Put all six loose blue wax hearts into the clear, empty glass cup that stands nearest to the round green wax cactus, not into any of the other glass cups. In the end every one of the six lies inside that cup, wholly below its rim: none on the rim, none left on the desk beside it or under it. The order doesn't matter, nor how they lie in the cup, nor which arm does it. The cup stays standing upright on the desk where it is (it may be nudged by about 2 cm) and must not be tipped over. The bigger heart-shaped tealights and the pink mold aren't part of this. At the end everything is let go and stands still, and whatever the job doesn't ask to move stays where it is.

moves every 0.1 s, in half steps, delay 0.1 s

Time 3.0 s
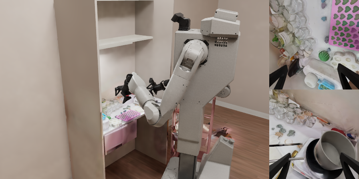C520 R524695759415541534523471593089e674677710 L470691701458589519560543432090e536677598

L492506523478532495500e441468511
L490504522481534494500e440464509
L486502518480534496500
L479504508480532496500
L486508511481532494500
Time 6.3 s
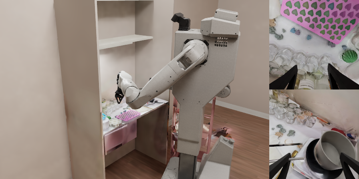C520 R524695759415541534523471593089e674677710 L469703712490599504475501403039e505654606

L511532514494530489486e470464513
L505526513495534491500
L499524513497526492500
L504534511497520492500
L510540511498512495500e485480515
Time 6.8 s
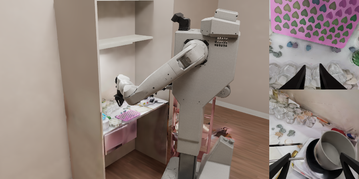C520 R524695759415541534523471593089e674677710 L471711713499600500453500412024e501649608

L511540509e483478508
L498524506
L488506508
L495510507
L506514507e491488505
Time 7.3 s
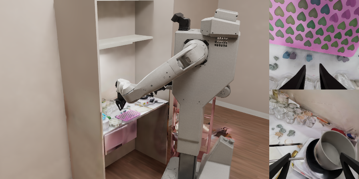C520 R524695759415541534523471593089e674677710 L472719714499600499451499413024e500647610

L506514507e489484506
L500510504
L492502508
L497506507
L503508508e491486507
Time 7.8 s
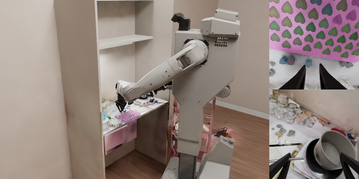C520 R524695759415541534523471593089e674677710 L472723713500600499451499413024e499646611

L506504507e489486504
L499496506
L496490509
L499494506
L502498505
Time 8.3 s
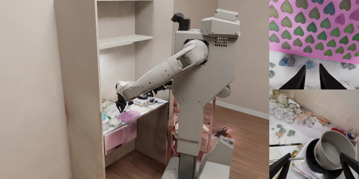C520 R524695759415541534523471593089e674677710 L473724714500600499450499413024e498645611

L503500503
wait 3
L502500505
L503502508
L501506507
L501510503
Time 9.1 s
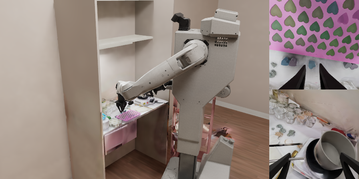C520 R524695759415541534523471593089e674677710 L473724715500600500450500413024e498645612

L500516500e491488505
L499520497e491486505
L494514498
L492504503
L495502502500500500482
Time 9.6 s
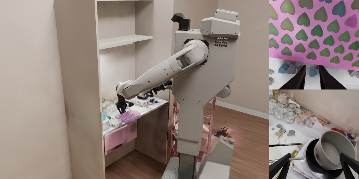C520 R524695759415541534523471593089e674677710 L474728715501600499450500413024e497644613

L498502499500500500482
L502502501500500500493
L502500501
hold
hold
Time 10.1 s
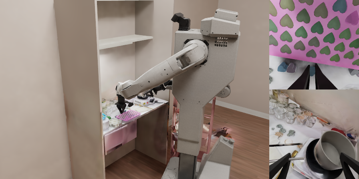C520 R524695759415541534523471593089e674677710 L473728715501600500451500413009e497643614

L496494500
L491486500
L490474502e483476499
L490464502e479470498
L482440501
L482426496
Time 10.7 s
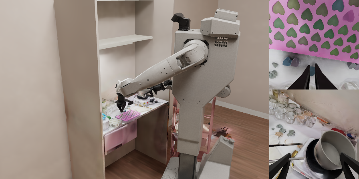C520 R524695759415541534523471593089e674677710 L473723716501600499450500413009e495640614

L453428477
L425436461
L416464452
L420488454
L437500464e485470485
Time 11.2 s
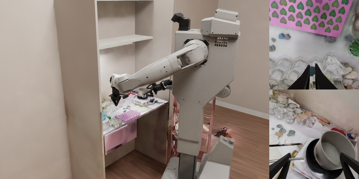C520 R524695759415541534523471593089e674677710 L460709711500600500450501413009e490632609

L465504474e487474490
L469502480
L471500492
L470504489
L474508484
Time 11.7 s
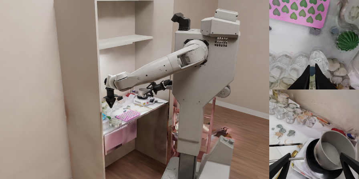C520 R524695759415541534523471593089e674677710 L452711706501600500451500413009e488629607

L488506493
L495508496
L499512497e497492501
L499516497e497494503
L499514497
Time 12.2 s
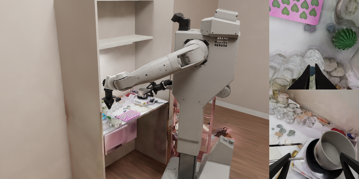C520 R524695759415541534523471593089e674677710 L450714703501600499450500413009e488628607

L497510503
L497506503
hold
hold
hold
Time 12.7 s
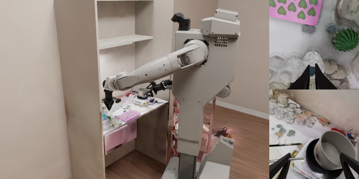C520 R524695759415541534523471593089e674677710 L449715704501600499451500413009e488629608

L499506497
L500512496
L502510496500500500518
L502506496500500500518
L501502498500500500512
hold
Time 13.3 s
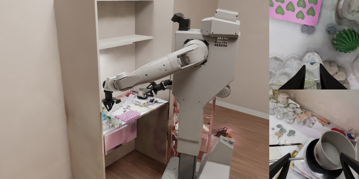C520 R524695759415541534523471593089e674677710 L449716704500600500451500413026e488629608

hold
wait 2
L504488502500498500500
L507474503500496500500
L519476512500482500500
L520482515502468501500
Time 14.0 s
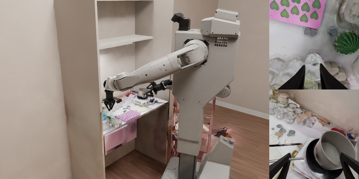C520 R524695759415541534523471593089e674677710 L451715705501600499454500411026e488629608

L525492517500462500500
L532498521501462498500
L539506521501462498500
L543506521501462498500
L544504524499464497500
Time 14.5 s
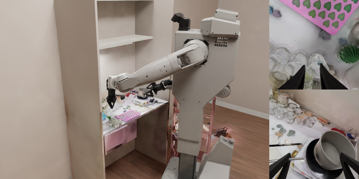C520 R524695759415541534523471593089e674677710 L455712708499600500488500401026e490631608

L539502526501464498500e517530512
L537500525501462498500e519532512
L541506522501462498500
L544508519499462497500
L542506523499462497500
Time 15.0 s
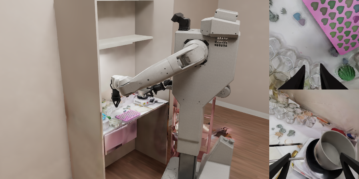C520 R524695759415541534523471593089e674677710 L463712713499600500523500403026e493637611

L542502525501462498500
L539500526501462498500
L538500523501462498500
L539504521501462498500
L536508518501464498500
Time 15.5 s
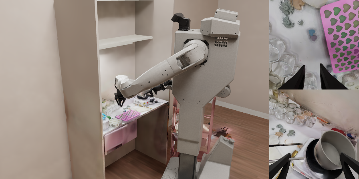C520 R524695759415541534523471593089e674677710 L471712719499600500556501417026e496642614

L532510516499466497500
L525522513499478497500
L521530511501492498500
L514530508
L509522504498498499500
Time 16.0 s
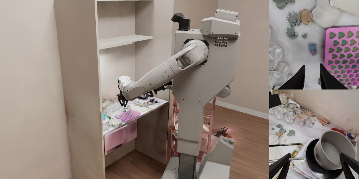C520 R524695759415541534523471593089e674677710 L477716722500600500572500430026e499646617

L504516502
L501514503
L501514503
L499512502
L502514501
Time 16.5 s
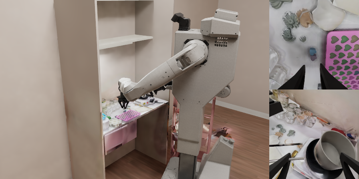C520 R524695759415541534523471593089e674677710 L477720722500600500573500432026e501648618

L504514502
L503512503
L502508501
hold
hold
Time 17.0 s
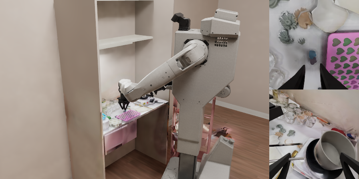C520 R524695759415541534523471593089e674677710 L478722722500600500573500432026e502649618

hold
L501508503
L502514501
L504520502
L504522500
L504518500
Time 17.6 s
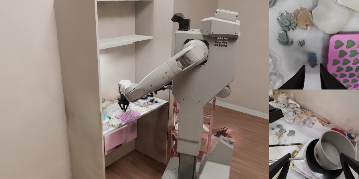C520 R524695759415541534523471593089e674677710 L477726722500600500573500431026e503650619

L502514501
L502506501500500500480
L502502501500500500480
L502500501500500500492
hold
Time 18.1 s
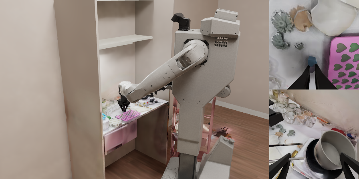C520 R524695759415541534523471593089e674677710 L477727722500600500573500431009e503651619

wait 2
L496494500
L489486500
L487472501
L487464499
L489450500502512501500
L486442496502522501500
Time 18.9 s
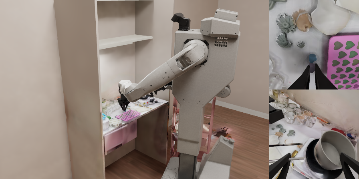C520 R524695759415541534523471593089e674677710 L478723723501600500571499430009e502649619

L476440490500530500500
L467442486500534500500
L457452479500536500500
L447464471500536500500
L437480464500536500500
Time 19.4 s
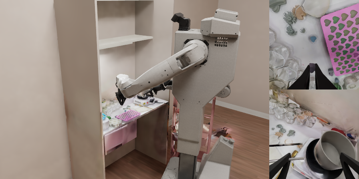C520 R524695759415541534523471593089e674677710 L472711721501600501547500412009e496641616

L429492458499534502500
L448496469499520502500
L449496471500518500500
L443496471500528500500
L453496477500522500500
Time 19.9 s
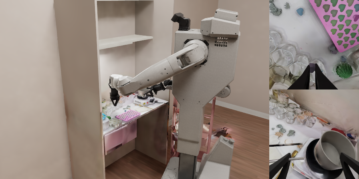C520 R524695759415541534523471593089e674677710 L459710713501600500522500403009e492636611

L453494477500518500500
L450496474500522500500
L451496472499520502500
L465494480499510502500
L475502487500508500500
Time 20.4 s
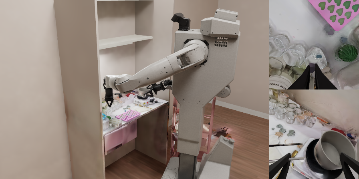C520 R524695759415541534523471593089e674677710 L449710708501600500504500400009e490633610

L479508489500510500500
L480512487500510500500
L486506492
L492504499
L496508500
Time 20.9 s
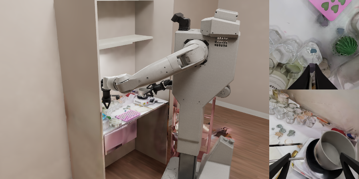C520 R524695759415541534523471593089e674677710 L445712705501600500498500400009e490632609

L496512500
L499514502
L501514503
L502510501
L502506501
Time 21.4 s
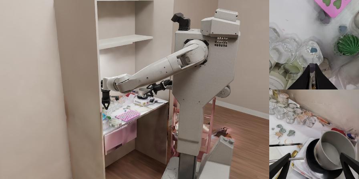C520 R524695759415541534523471593089e674677710 L444714705501600500498500400009e490633610

hold
hold
hold
L502506501
L503514499
L503512497500500500516
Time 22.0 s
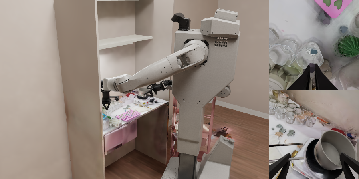C520 R524695759415541534523471593089e674677710 L443715705500600500498500400009e491633611

L503508497500500500516
L501502498500500500510
hold
hold
hold
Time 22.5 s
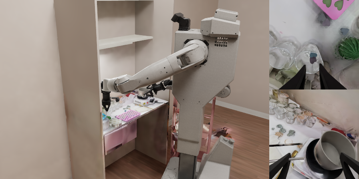C520 R524695759415541534523471593089e674677710 L444717705501600500497500400024e491634611

L504484502
L507470505500498500500
L528474516500484500500
L537482525502468501500
L554494530500464500500
L567504531499464497500
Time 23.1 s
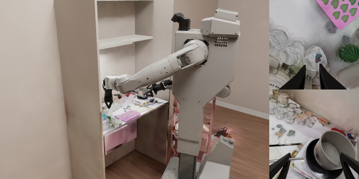C520 R524695759415541534523471593089e674677710 L448711708499600501512501401024e491634611

L571510533499464497500
L574506541501464498500
L572502540501464498500
L570500539501464498500
L566502538501464498500
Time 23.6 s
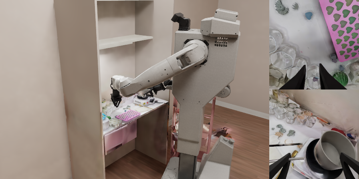C520 R524695759415541534523471593089e674677710 L464712716499600500545500411024e495640613

L569504537501464498500
L564508534501464498500
L556510531501466498500
L536508518501480498500
L520518509501494498500
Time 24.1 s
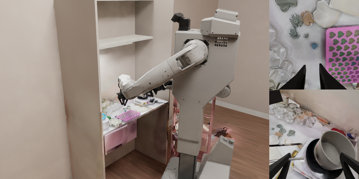C520 R524695759415541534523471593089e674677710 L479714724500600500571500430024e499645618

L512526507
L508528506500496500500
L508522501
L507518503
L503516503
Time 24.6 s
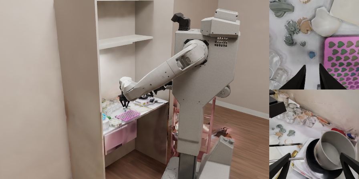C520 R524695759415541534523471593089e674677710 L480718724501600500573500431024e501648619

L503516503
L502514501
L502514501
L502516501
L502512501
